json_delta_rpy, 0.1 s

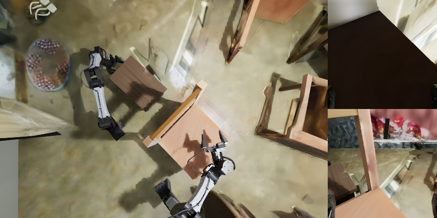R 459 -125 603, 44 89 -10, 90 -45 -2, 98. L 302 671 188, 48 -46 -75, 86 8 50, 98. Camera 289 88 1667, 5 6 -100, 77 -63 0

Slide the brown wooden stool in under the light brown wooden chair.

{"left": {"position": {"x": -0.8, "y": -2.0, "z": -3.4}, "rotation": {"roll": -0.3, "pitch": -0.1, "yaw": -0.1}, "grip": 1.00}}
